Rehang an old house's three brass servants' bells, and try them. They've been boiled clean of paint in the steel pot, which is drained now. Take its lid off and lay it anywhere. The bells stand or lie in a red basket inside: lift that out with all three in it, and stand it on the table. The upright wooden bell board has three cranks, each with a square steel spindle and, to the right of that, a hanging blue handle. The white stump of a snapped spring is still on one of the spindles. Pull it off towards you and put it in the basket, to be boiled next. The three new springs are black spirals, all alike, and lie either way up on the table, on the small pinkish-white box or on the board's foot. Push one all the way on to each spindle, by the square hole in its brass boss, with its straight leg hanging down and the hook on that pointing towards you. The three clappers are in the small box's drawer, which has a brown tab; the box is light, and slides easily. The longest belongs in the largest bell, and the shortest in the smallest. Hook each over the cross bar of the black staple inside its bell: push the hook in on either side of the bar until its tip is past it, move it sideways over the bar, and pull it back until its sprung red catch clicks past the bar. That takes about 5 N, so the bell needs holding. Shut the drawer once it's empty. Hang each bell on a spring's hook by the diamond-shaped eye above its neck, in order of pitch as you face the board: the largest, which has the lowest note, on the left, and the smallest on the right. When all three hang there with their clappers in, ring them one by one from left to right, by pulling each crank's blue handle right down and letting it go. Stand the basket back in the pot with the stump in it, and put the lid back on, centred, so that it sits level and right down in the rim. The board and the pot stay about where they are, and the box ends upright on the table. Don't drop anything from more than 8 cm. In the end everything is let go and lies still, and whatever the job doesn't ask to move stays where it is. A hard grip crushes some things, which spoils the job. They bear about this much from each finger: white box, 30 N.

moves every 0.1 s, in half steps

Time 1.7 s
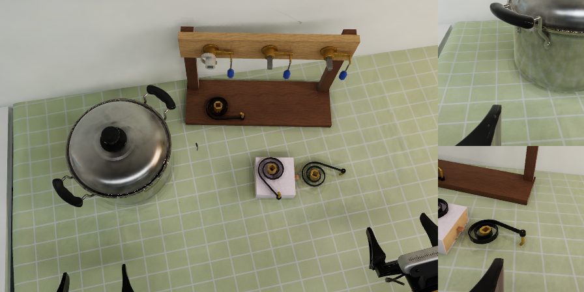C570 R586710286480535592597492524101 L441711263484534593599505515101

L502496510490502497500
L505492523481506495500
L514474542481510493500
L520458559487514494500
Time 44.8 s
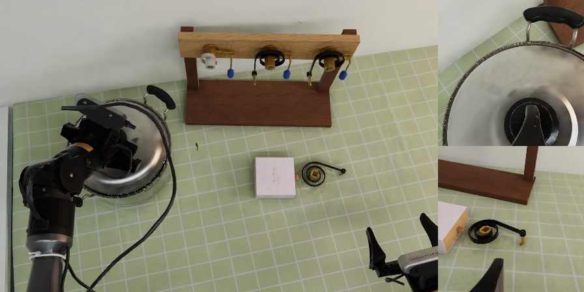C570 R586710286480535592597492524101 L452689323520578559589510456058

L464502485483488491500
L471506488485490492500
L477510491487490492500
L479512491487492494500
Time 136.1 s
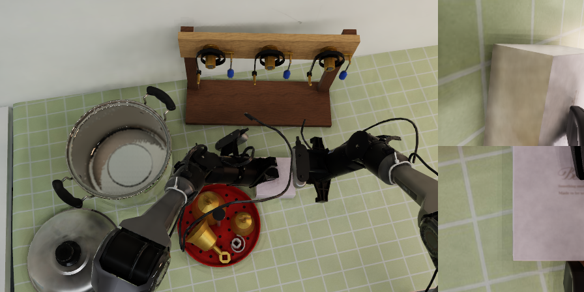C570 R545743317458591501499499600010 L532736318577563513562422511003

R499500496498498500495 L499514496
R499500496498498500505 L499512496
L499512496
L497512495
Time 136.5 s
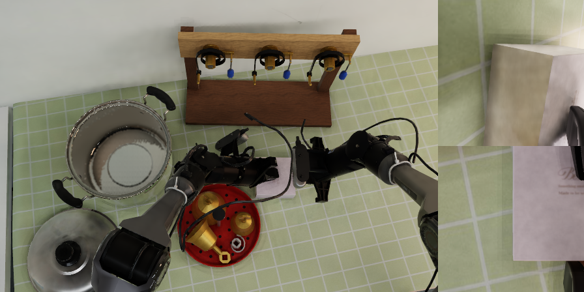C570 R545743317458591501499499600010 L532736318577563513562422511003

L497512495
R520500499 L499514496
R542500500 L499512496
R561500499 L497512495
R573502499 L497514495
R577502499 L497512495
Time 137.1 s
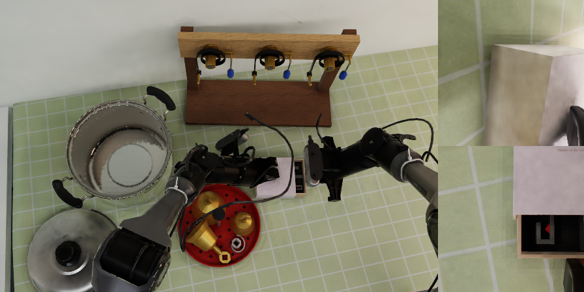C570 R553743318457590498498501600010 L532736318577563513562422511003

R579502500 L497512495
R569502500 L497510495
R561500499 L497510495
R540500500 L497510495
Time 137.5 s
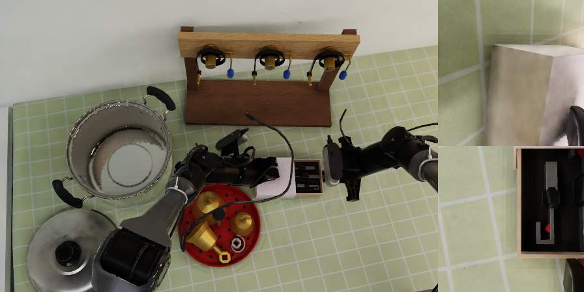C570 R562743318456590498498501600010 L532736318577563513562422511003

R526500500 L497512495
R516500498 L497510495
R512500500 L497510495
R512500500 L497510495
R512500500 L497510495
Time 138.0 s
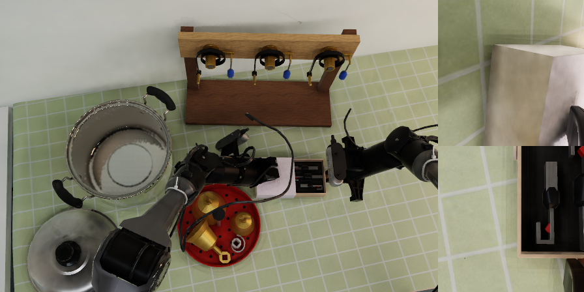C570 R563743318456590498498501600010 L532736318577563513562422511003

R510500499505502497514 L497510495
R508500499502502498513 L497512495
R506500503502502498507 L497510495
R502498510 L497510495
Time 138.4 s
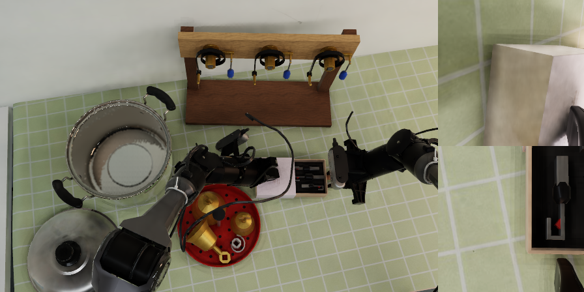C570 R565744316457590497498502600022 L532736318577563513562422511003

R501498510 L497510495
R501496508 L497512495
R499496506 L497510495
R499498506 L497510495
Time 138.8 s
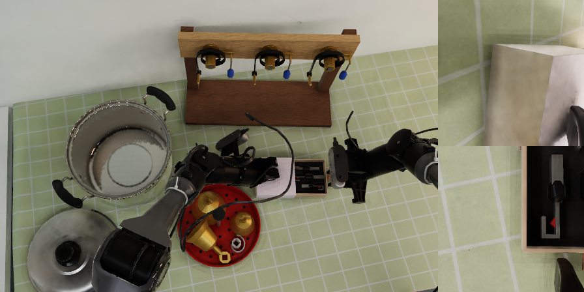C570 R565743317458591499498500600022 L532736318577563513562422511003

L497510495
L497510495
R510478503 L494498497
R522458503 L492484499
R528446502 L482472495
R529444498 L471460494
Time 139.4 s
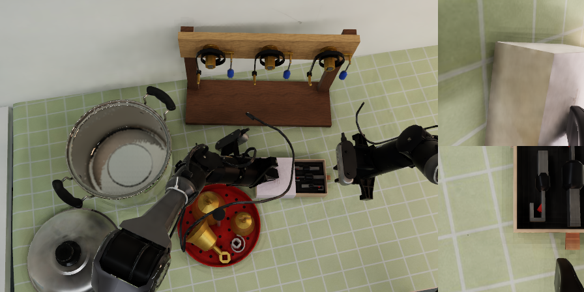C570 R568738318458591501499499600022 L531736317575565512564424511003

R517462494 L473456494
R507480495 L476454496
R501492496 L482450499503500494500
R500496498 L486446502503500492500
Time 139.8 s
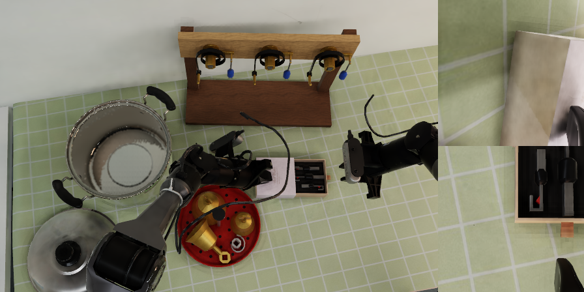C570 R570734318458591500498499600022 L528736316573567511566426513003

R500496498 L490442502503500492500
R500496498 L493444503503500490500
L497444506505500491500
L501446506505500491500
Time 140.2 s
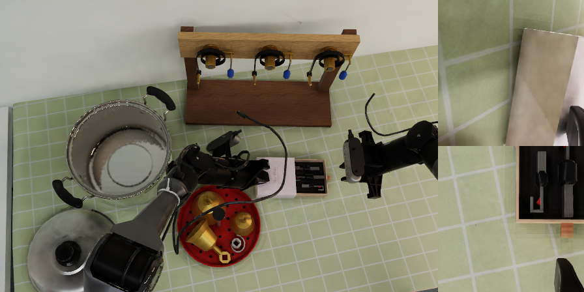C570 R570734317457591499498500600022 L526736316573568511567427513003

L501448506505500491500
L501448506505500491500
L501448506505500491500
L503456505505500493500
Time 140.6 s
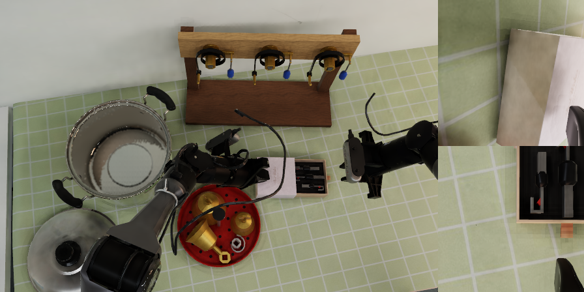C570 R570734317457590499498500600022 L526732316574567512565425512003

L503470505503500494500
L503484505
L501490504
L501494504
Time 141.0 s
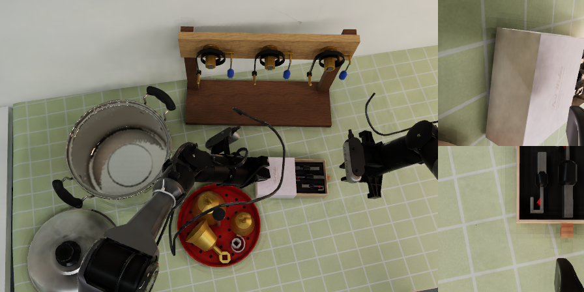C570 R570734317457590499498500600022 L526730316575565512564424512003

L501496504
L502496502
hold
hold
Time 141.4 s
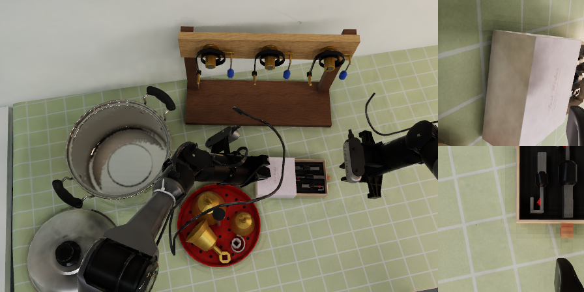C570 R570734317457590499498500600022 L526729316575565512564424512003

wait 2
R486494500501500494500 L496490501509502507500
R472488500500500486500 L492478503518502515500
R456480500501500478492 L481468505529502524500
R447476500502502472492 L475466504534502529500
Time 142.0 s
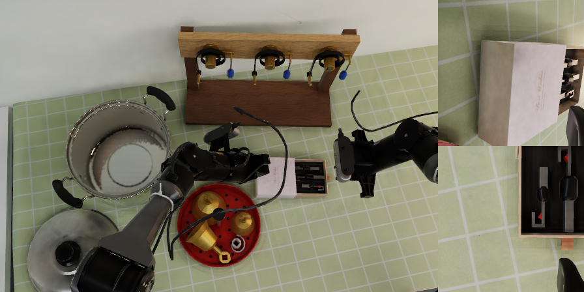C570 R565732317465594498498501600016 L525724317571568519569427503003

R454478499502504474495 L470472498536500532522
R464482501503506478500 L466476495537498534522
R478490501502504488500 L463478490537496534510
R490496501 L459478488540496532500
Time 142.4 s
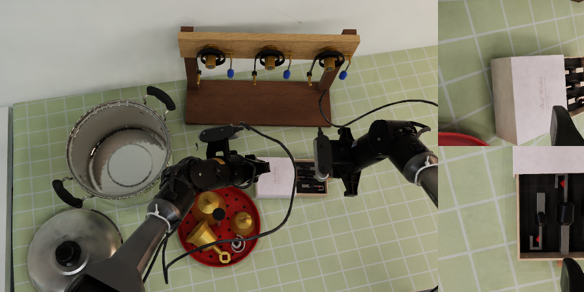C570 R560729317476597500501500600014 L519718317559574534580441490024

R496498499 L454482483540496530500
R496500499 L450484483540496530500
R494500499 L447486478542498530500
R494500499 L445486476542500528500
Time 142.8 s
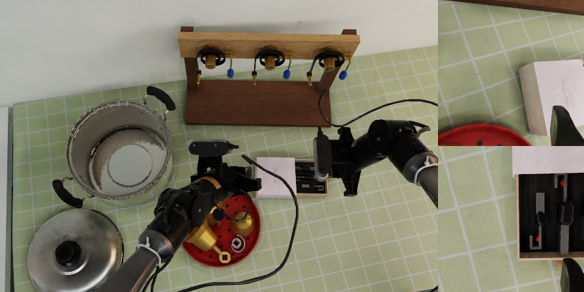C570 R560729317476597500501500600014 L511714313546573550589458481024

L439486477545504525500
L435486476545508521500
L433486474546514517500
L431488472546516515500
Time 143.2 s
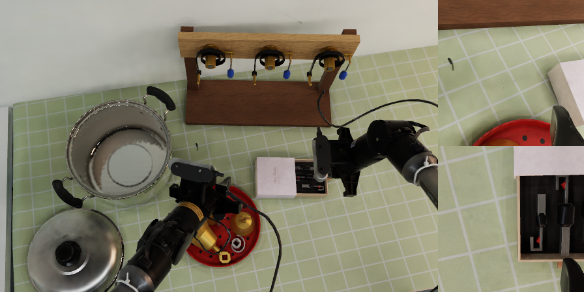C570 R560729317476597500500500600014 L499712308540565565592474469024

L436494470543522512500
L463498476527520506500
L470506467525526506500
L474524458523534509500
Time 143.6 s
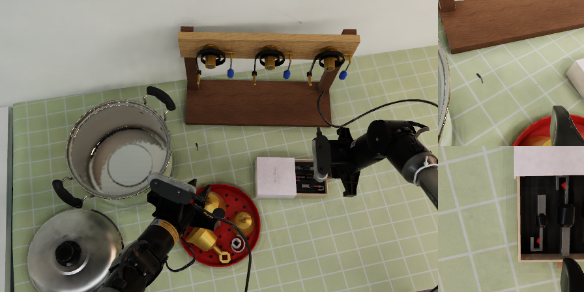C570 R560729317476597500500500600014 L490712304543555572589486457024

L476536454521538511500
L492530460513532508500
L503530466509530505500
L506534473505528505500
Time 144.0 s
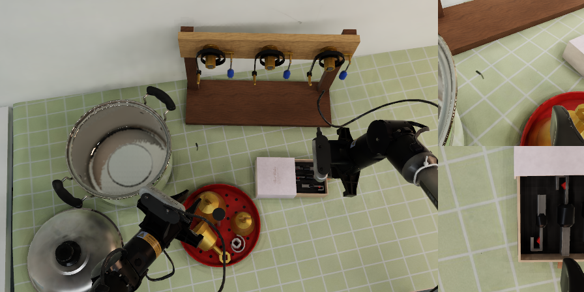C570 R560729317476597500500500600014 L486716299551551569582494443024

L508540475503526505500
L508538475501524504500
L509532477501520504500
L509528479502518502500
